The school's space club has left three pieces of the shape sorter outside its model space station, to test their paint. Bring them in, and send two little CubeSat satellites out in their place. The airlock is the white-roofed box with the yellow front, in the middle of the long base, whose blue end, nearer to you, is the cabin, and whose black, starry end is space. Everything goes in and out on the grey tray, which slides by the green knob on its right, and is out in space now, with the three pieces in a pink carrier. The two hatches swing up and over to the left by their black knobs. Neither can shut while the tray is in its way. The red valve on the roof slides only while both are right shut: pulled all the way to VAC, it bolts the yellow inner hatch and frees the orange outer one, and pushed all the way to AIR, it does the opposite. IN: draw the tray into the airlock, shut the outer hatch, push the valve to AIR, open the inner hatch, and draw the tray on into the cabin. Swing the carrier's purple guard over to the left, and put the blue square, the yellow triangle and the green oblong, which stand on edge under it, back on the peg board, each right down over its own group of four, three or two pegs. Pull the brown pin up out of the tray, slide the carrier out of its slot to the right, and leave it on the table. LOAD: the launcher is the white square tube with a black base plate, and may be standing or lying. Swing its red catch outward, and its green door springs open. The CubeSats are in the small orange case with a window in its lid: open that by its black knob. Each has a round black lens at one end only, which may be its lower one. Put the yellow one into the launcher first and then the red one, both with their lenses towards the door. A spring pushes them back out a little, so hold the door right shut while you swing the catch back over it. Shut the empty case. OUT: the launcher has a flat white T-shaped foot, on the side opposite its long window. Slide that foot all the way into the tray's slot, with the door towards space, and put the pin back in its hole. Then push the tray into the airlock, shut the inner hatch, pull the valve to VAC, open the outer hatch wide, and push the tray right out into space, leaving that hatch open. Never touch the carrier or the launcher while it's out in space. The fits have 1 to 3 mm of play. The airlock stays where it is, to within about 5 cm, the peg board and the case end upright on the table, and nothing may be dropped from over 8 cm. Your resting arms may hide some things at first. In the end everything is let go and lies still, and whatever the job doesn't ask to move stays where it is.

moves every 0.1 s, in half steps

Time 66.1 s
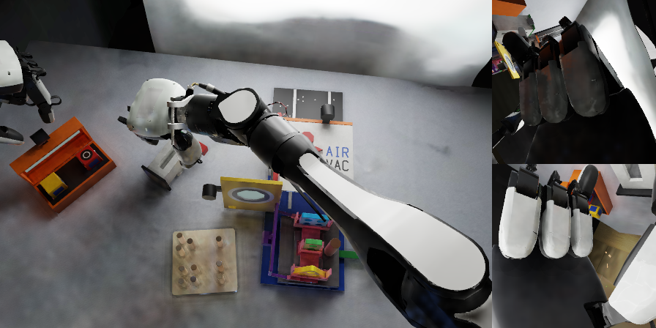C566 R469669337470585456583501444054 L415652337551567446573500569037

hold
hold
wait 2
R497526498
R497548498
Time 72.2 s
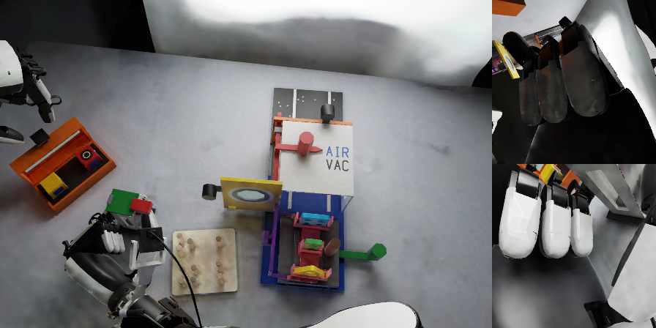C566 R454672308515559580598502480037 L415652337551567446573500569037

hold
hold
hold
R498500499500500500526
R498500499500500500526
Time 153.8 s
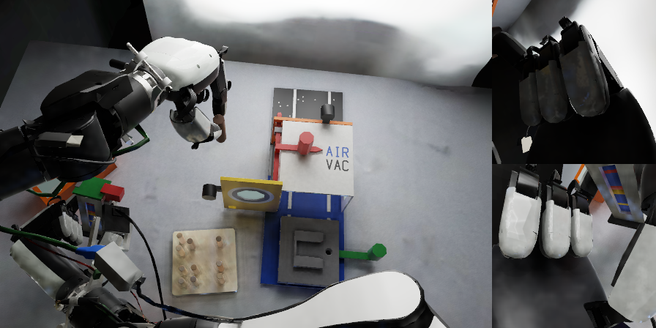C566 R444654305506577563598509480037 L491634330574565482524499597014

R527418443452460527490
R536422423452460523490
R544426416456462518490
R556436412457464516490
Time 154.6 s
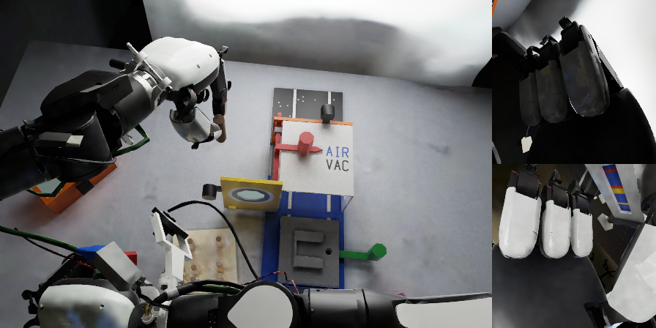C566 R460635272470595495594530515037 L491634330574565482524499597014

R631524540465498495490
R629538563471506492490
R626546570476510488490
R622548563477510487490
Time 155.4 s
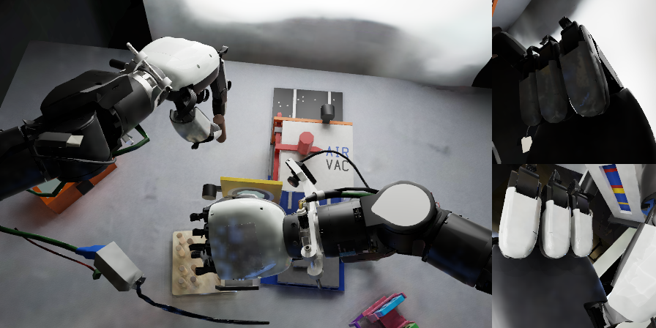C566 R499648290482595474598520505037 L491634330574565482524499597014

R620540530482512487490
R622538521480512486490
R622534517480512486490
R626530512480512486490
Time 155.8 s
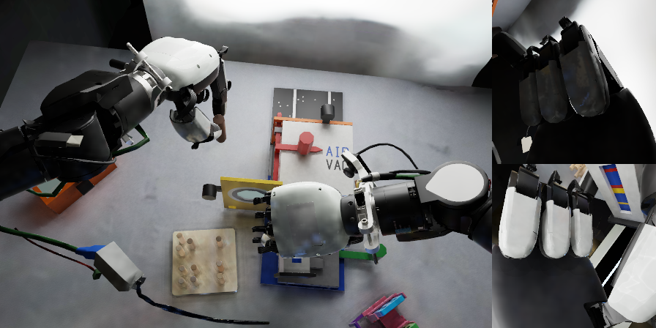C566 R523656296491593465600508497037 L491634330574565482524499597014

R626526507480512486490
R603530503482510490490
R575532501487508494490
R538536495491506499490
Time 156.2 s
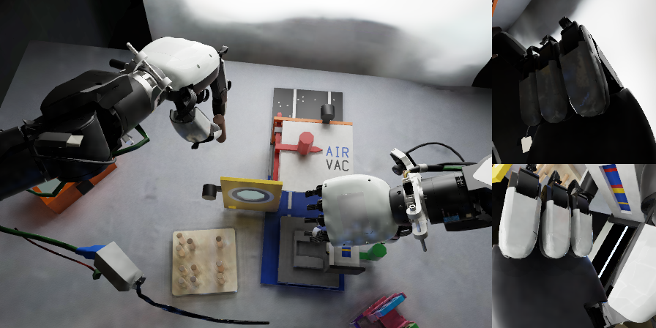C566 R541662298497592461600500492037 L491634330574565482524499597014

R511536491492504502490
R495534487491502503490
R492532487492502504490
R494520488492502504490
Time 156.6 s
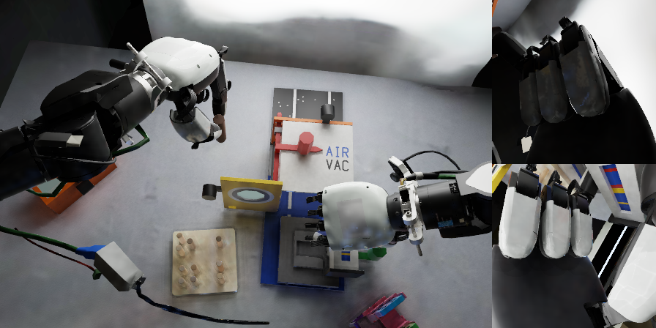C566 R542669298497592460600499492037 L491634330574565482524499597014

R496508488492502504490
R497498491492502504490
R497496491495502504490
R496496492495502504490
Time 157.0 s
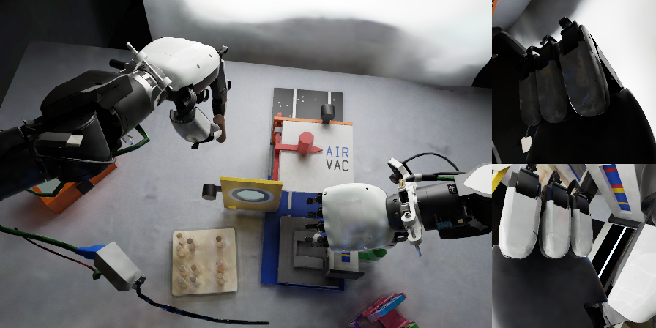C566 R542669298497591459600499491037 L491634330574565482524499597014

R496496492495502504490
R497498493
R499500494
hold
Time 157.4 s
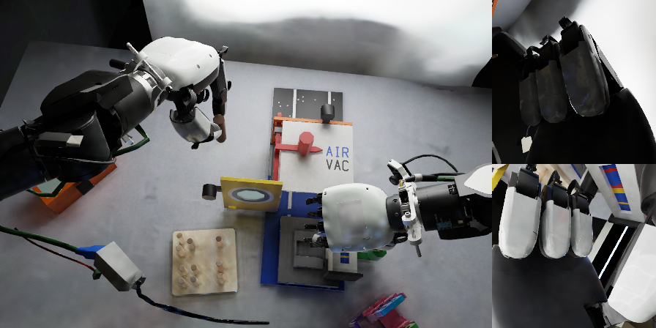C566 R542669297496591458600500491037 L491634330574565482524499597014

hold
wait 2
R498502499497500501490
R496504495496500499490
R488504496
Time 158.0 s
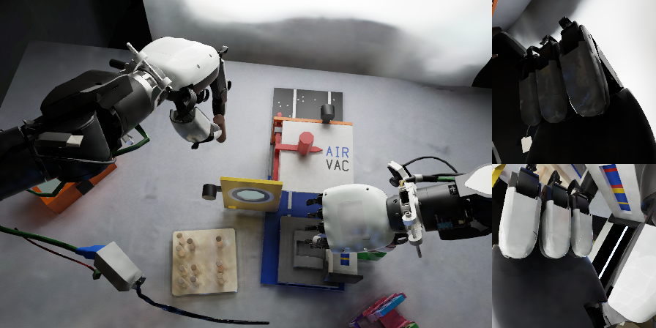C566 R542669296496590456600500490037 L491634330574565482524499597014

R484502499
R486500500
R484498501
R482498502
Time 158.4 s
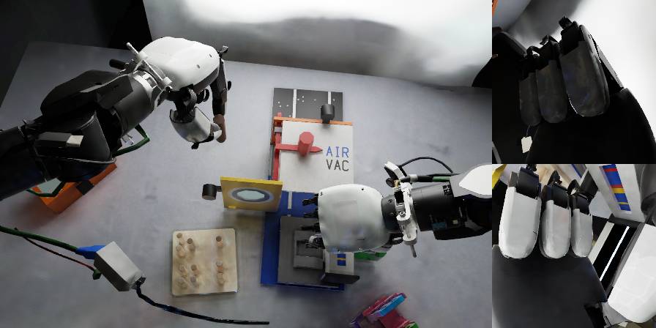C566 R540670296496589456599500490037 L491634330574565482524499597014

R482498502
R482498502
R484500501
R489500502
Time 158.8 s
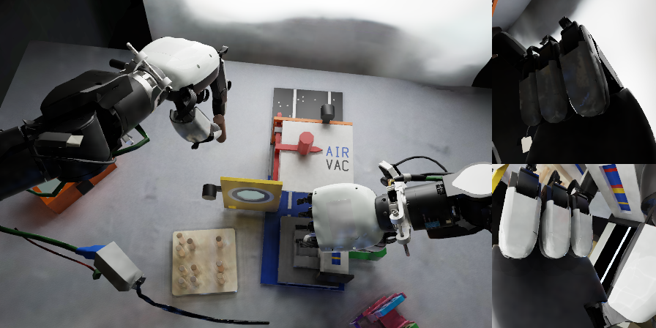C566 R538670297496590456599500490037 L491634330574565482524499597014

R493500500
R494498501
R494498501
R497498501
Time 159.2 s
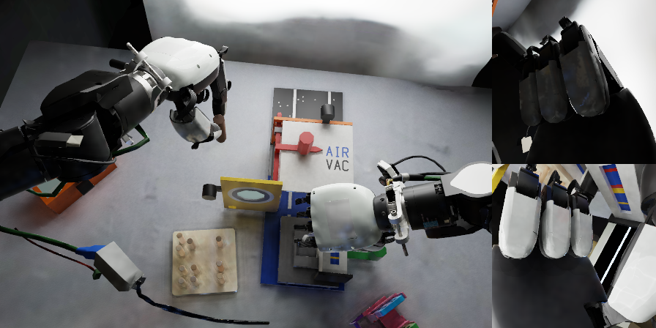C566 R538669297496590456600500490037 L491634330574565482524499597014

hold
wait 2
R487500501
R476500503
R469500503
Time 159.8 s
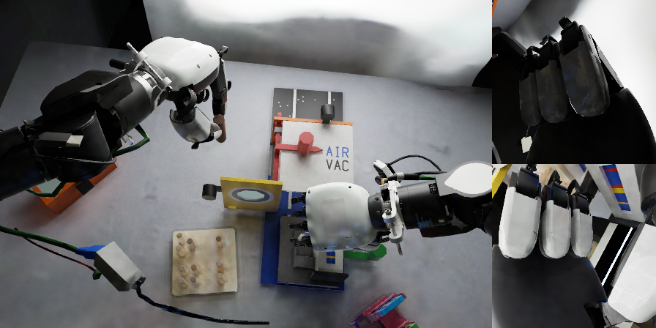C566 R535669297496590456599499490037 L491634330574565482524499597014

R468500500
R476500500
R480500501
R483500500
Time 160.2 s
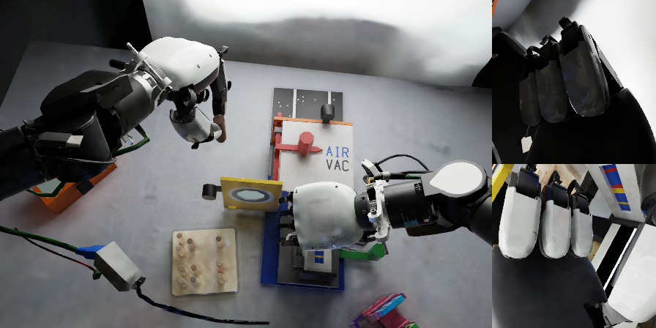C566 R531669297496590456600500490037 L491634330574565482524499597014

R484500501
R484500501
R484500501
R488500499
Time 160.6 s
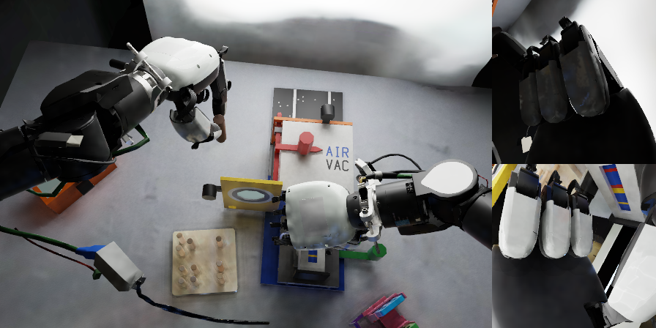C566 R529670298496590456600500490037 L491634330574565482524499597014

R493500500
R496498499
R496498499
R496498499
R496498499
R496498499
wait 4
R500500500
R503500499 L499500502
R503500499499498502522
R503498499499498502522
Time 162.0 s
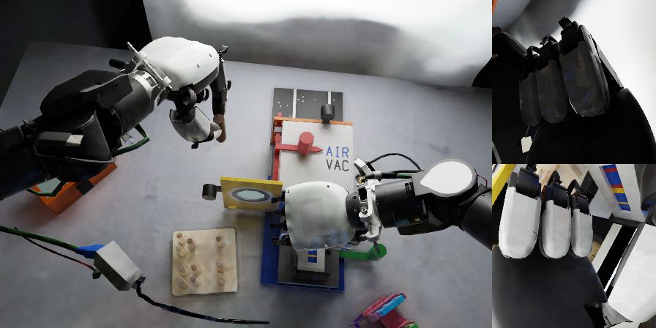C566 R529669298496590456600500491039 L491634330574565482524499597014

R503500499500500500519
R507504500501500498512
R510508500501500496508
R511508498501500496506
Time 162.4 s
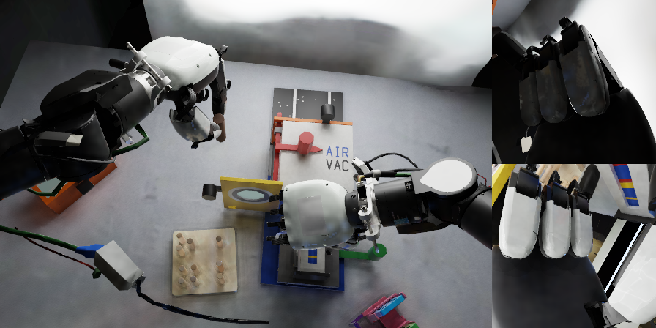C566 R528668297495589456600502491049 L491634330574565482524499597014

R510508500502500497506
R509504501501500498505
R506504502499502497505
R506502502501502498505
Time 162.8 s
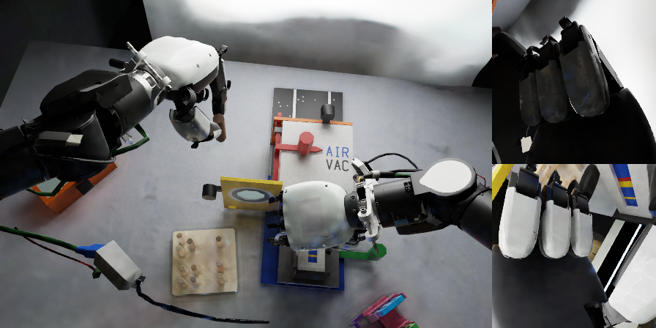C566 R528669297495590456600501491049 L491634330574565482524499597014

R503500502500500500505
R503482499 L543496481509506501490
R501464498 L585492462518514503490
R518446498504508505495 L617486440522522500490
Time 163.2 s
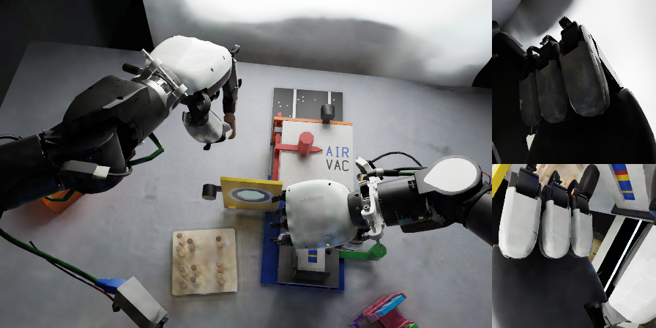C566 R529666297495589455600500491050 L498633328573567486526491596014

R532438496506514512495 L628484428519524496490
R573452485507530517489 L619482429517520493490
R608466478506544519491 L611484431517516490490
R633484463498558510483 L609494427512512486490
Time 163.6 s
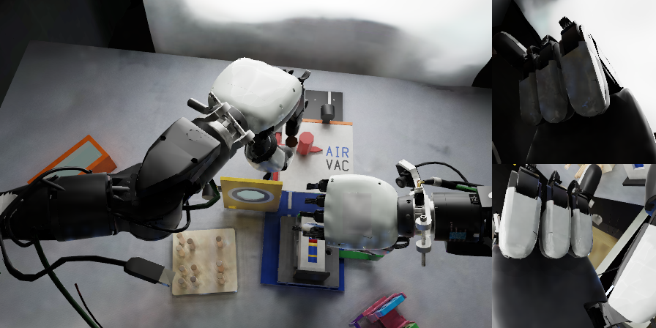C566 R535656296476589462596516477043 L516629319575564486534480592014

R638490452494566501487 L608504424506508485490
R612500437488568489483 L597532424495498489490
R591508422482568480488 L587556427486490493490
R555518414473560472491 L563584430478482500490
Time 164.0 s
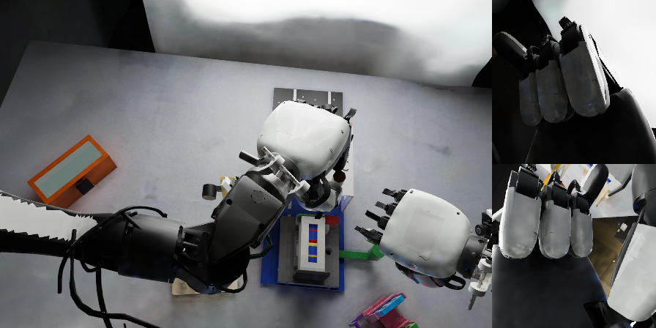C566 R556656287462589474573511432023 L534635307581557489527479594014

R531524407464556468500 L544600433474478506490
R510518429471538475500 L524600441475476512490
R497512444477524484500 L513590446479478512490
R494502477490510493500 L507576451485482511490
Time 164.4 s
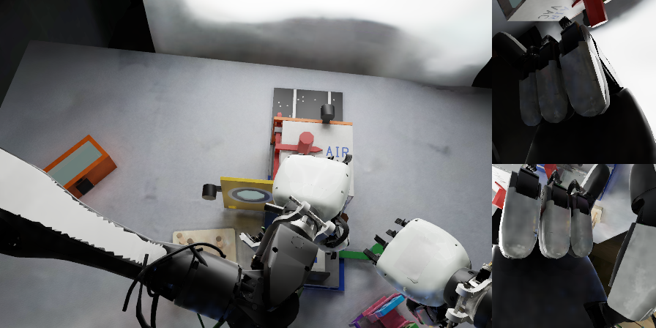C566 R559660276469589468554489417021 L536651299579561493513494599014

R494500488494504498500 L501568457486486513490
L503552471492492509490
L506538485
L505520493
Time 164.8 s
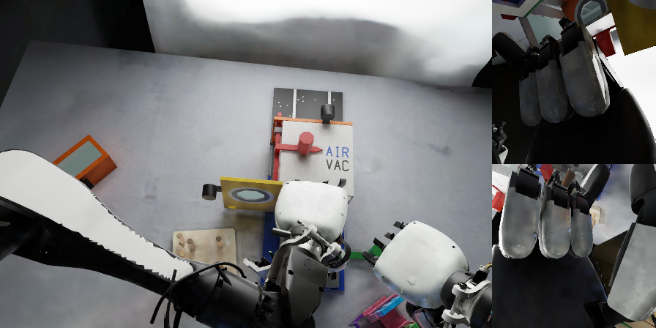C566 R559660274469589466553486416021 L536662294576565495506501600014

L502508497
hold
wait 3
L500504500
L500508500501498498490
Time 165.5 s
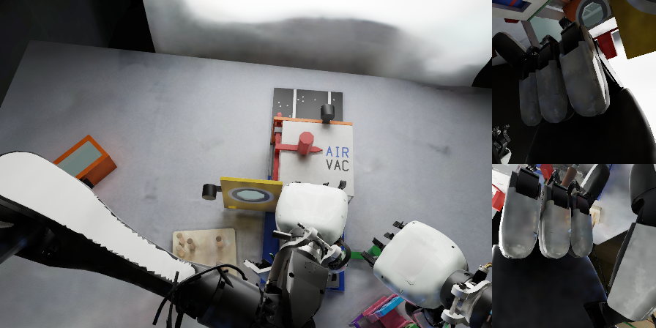C566 R558660274469589466553486416021 L536663293576565495506500600014

L500514500
L501516498
L501516498
L501516498
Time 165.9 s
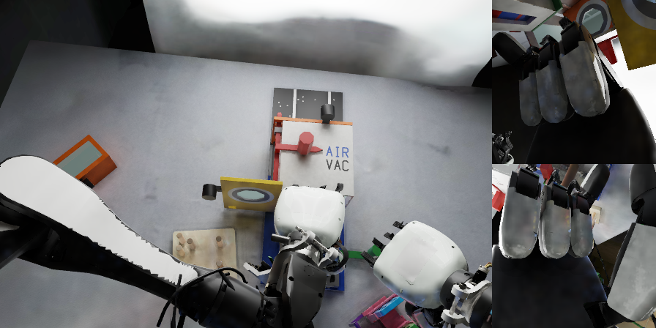C566 R558660274469589466553486416021 L536666293576564496505500600014

L501510498
L501504498
L502504497
L502504497
L502504497
L501504496
L501504496
L501502496
L501502496
L501502496
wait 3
R498518496496500502500 L501502498497500501519
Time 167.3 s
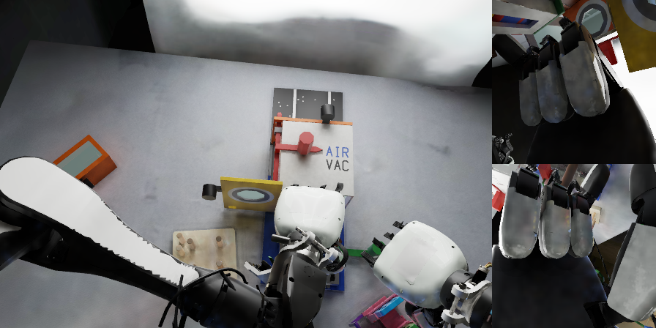C566 R558660274469589466553486416021 L536666294577564497505499600014

R494536491492500504500 L501502498497500501519
R492542487488498506500 L501502498497500501516
R493540485488498504500 L500494507503498499509
R497524493494498501500 L495476511504498501507
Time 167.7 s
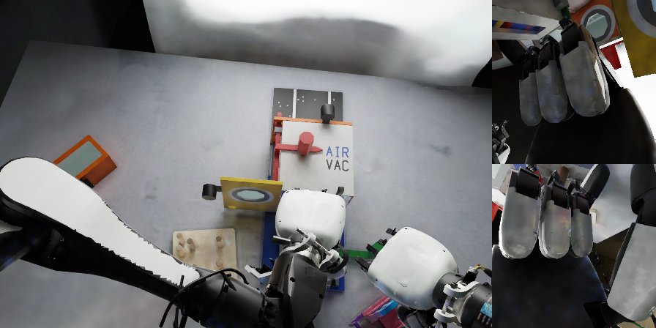C566 R557665272466586461553483417021 L537667292576565494506502600023

R498512496 L489460512503498499505
R498506499 L476442513503500492500
L460434519504502488500
L428438523503506478500
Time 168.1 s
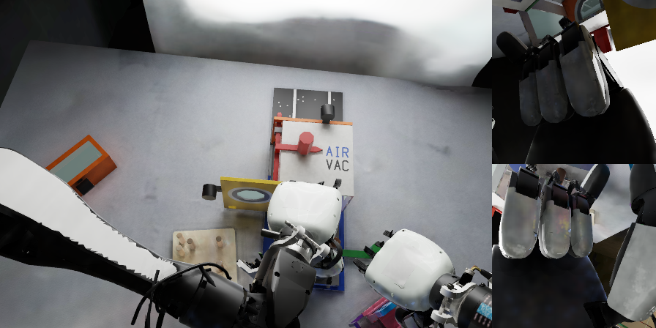C566 R557666272466585460554483417021 L534659292579561493508501600024

L403440528503508471500
L378444535505506472500
L369446541505504475500
L372446540508506474500
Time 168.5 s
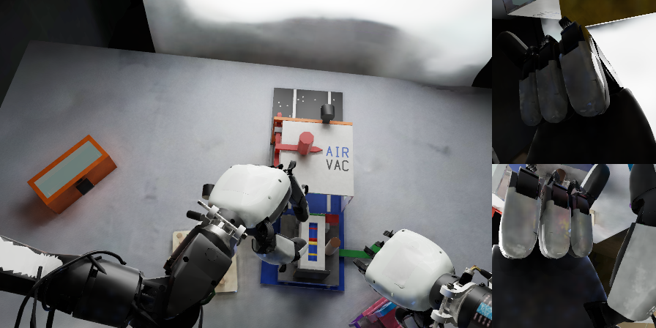C566 R557667272466585460554483417021 L519646294592536485517498598024

L373448539509506477500
L375456540509504484500
L384460541509502487500
L393462538510502485500
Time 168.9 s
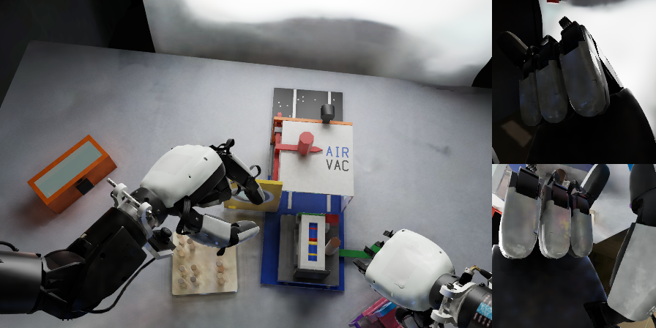C566 R557667272466585460554483417021 L502636297596516479522495597024

L396462538513504485500
L415472531513502492500
L436480526511500498500
L467486516506500499500
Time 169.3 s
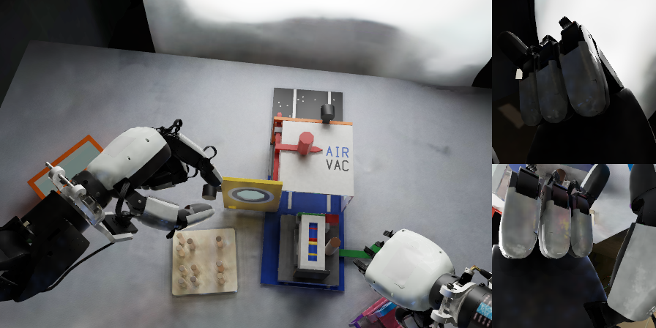C566 R557667272466585460554483417021 L490632301597508477524489597024

L486494510
L494496505
L498496503
L498496503
L498496503
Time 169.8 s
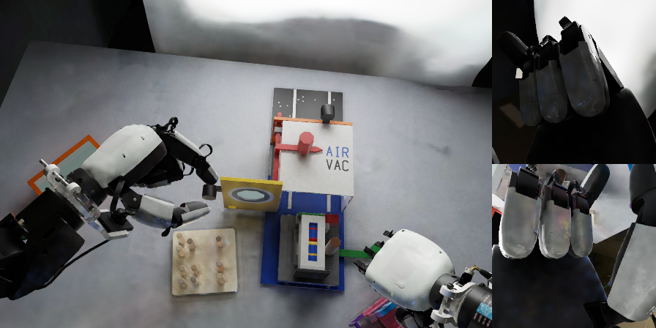C566 R557667272466585460554483417021 L489631301597509477524489596024

L498496503
hold
hold
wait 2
R504516498503500502500
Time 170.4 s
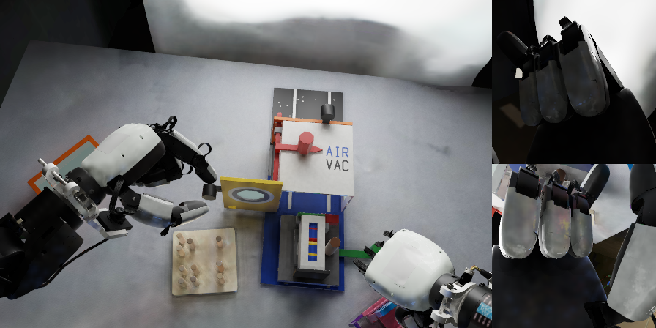C566 R557667272466586461554484417021 L488631302597509477524488596024

R507534493505500503500
R506538487
R502534487
R497518493
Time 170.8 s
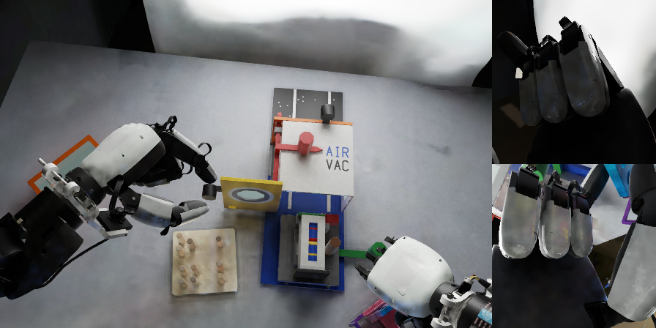C566 R558672271465586462554486417021 L488631302597509477524488596024

R495508497
R497502498500500500481
R498500499500500500481
R498500499500500500489
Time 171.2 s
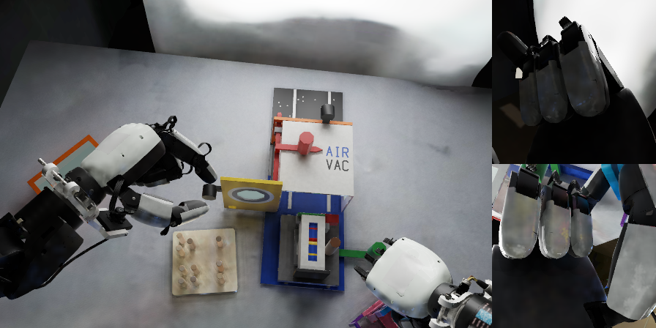C566 R558673271465586462554485417007 L488631302597509477524488596024

hold
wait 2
R498490499
R498482499
R500468500
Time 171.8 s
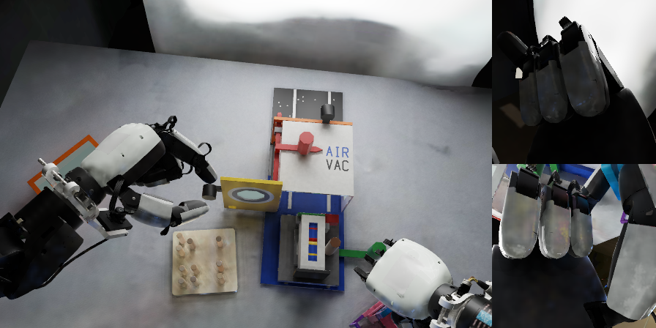C566 R558672271465585462554485417007 L488631302597509477524488596024

R502460504
R505448506
R507440507
R509456508
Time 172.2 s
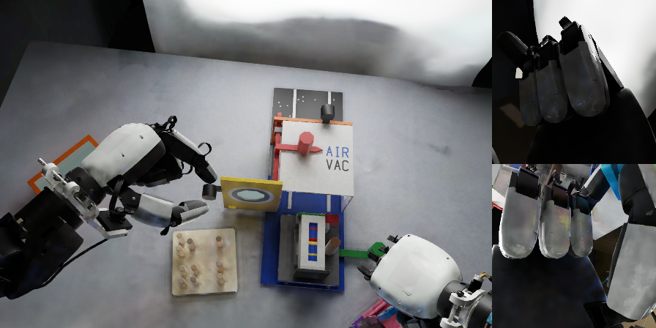C566 R557663270464585461554484417007 L488631302597509477524488596024

R508478510
R507492505
hold
hold
R484486506507496505496 L514498490502514497513
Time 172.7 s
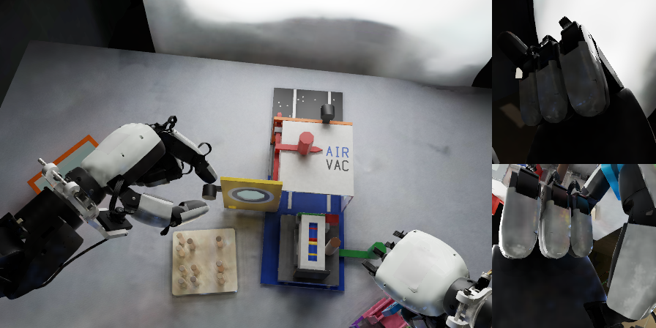C566 R558662271465586462554485417007 L488631302597509477524488596024

R468476512513494509496 L527494482503526495513
R443460519523490513496 L540492477505540493524
R428450523527488517496 L548492473503548492521
R412440525530486521496 L550492474505550493523
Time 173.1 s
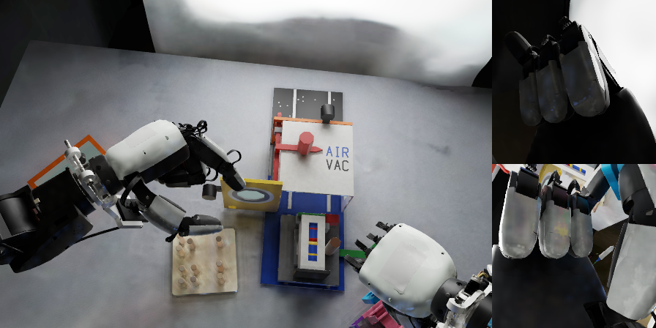C566 R548654275461588473560502420007 L496628296587505450550484585043

R405436524531484522496 L551494475506550495517
R405436524533484523496 L541496482505538496513
R404436523533484523496 L532498488505526496508
R404436523530484523496 L519500494501512498506
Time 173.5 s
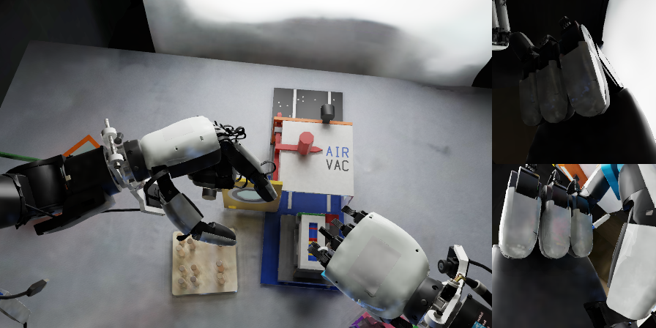C566 R534644280454588487565524428007 L502627293574504433567481572053

R401436524530482523496 L509502497499504497505
R401436527533482523496 L504502498498502499505
R401438527533484523496
R420452517524486519496
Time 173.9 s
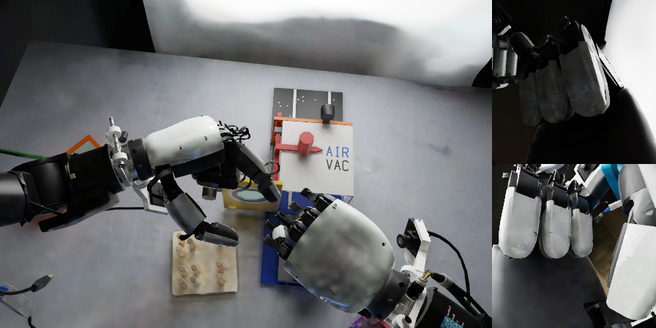C566 R519632286444583502567546443007 L503627293572504431568480570054

R438466508514488515496
R465482505507494507496
R484494501
R494498501
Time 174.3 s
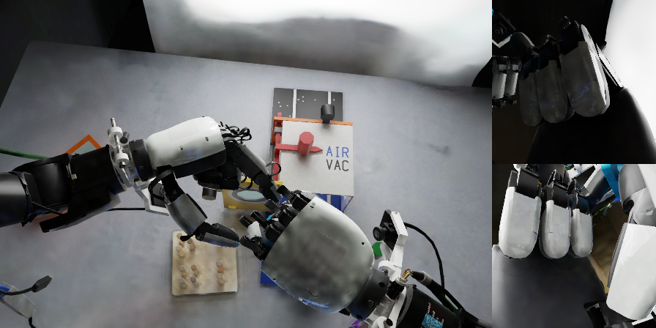C566 R511628287439579504567554449007 L503627293572504431568480570054

hold
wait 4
L507506493499498502500
L515510486
L519512479494498501500
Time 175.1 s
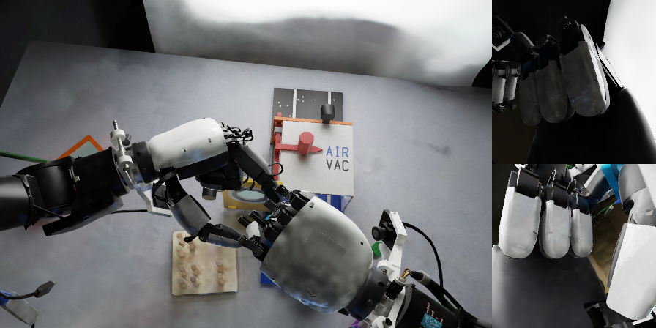C566 R510628287439579504567554449007 L504628293573504432567480572054

L518510478
L514510480
L509506487
L511506488
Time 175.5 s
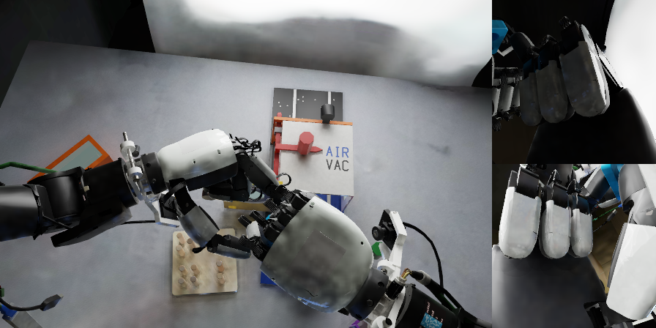C566 R510628287439579504567554449007 L507630290574503432567482572054

L511506488
L512508486
L508506488
L505502493
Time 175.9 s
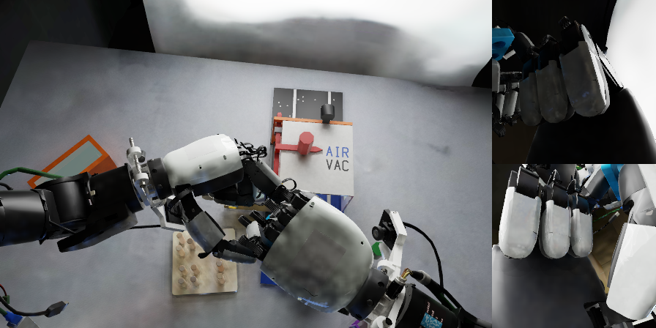C566 R510628287439579504567554449007 L508631289573503432567482572054

L502500497498500499460
L502500497498500499460
L501502496500500500460
L499500497500500500462
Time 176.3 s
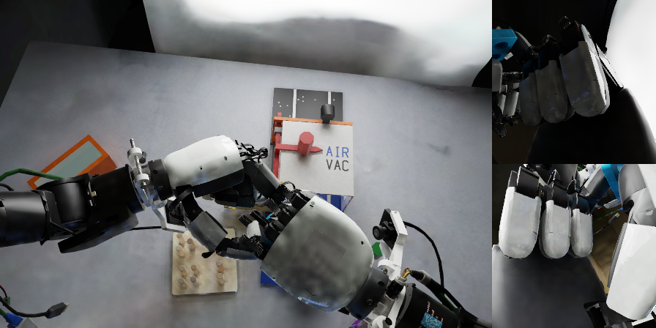C566 R511628287439579504567554449007 L508631288574503432567482572042

L499500497500500500462
L501500498500500500462
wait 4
R500500500502498501520
R500500500501498503520
R499500502501500503514
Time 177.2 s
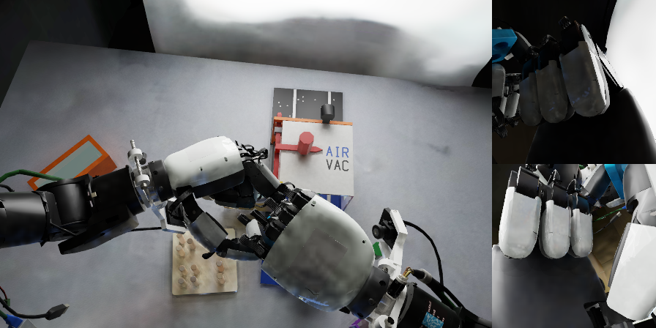C566 R510627287438578504566555450013 L508631288574503432567482572042

R500502500500500500510
R505490489498500499507
R511474481498500499506
R532466476498502496505 L471530499518514513490
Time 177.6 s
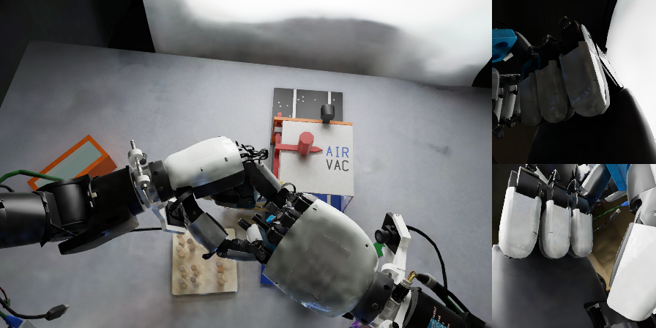C566 R511626284438578501567554449017 L508631287572504431569482570042

R546460476499506494505 L443562497537530528490
R580486480492516487505 L427582503547536535490
R605508482485524483505 L425582509547536535490
R618520484482528477500 L428580506545536534490
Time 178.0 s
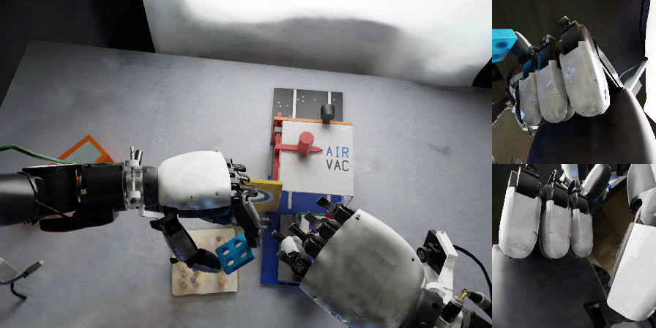C566 R522624279442582499566546440017 L496646285548539421588482544042

R622522482480528476500 L430580503545536534490
R600514489486522481500 L433578498543536532490
R580510497494518484500 L437574493542536531490
R546504500498510492500 L449566494535532527490
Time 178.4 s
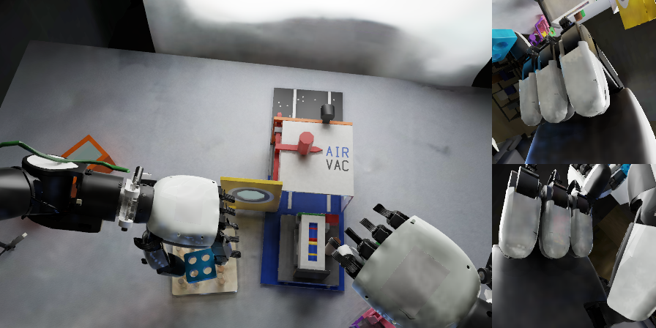C566 R537627276450587497563534430017 L485659285520567428598491518042

R520502499 L457558492528526522490
R509500501 L475544497517514514490
R504500501 L488536496505504506490
R504500501 L497522501
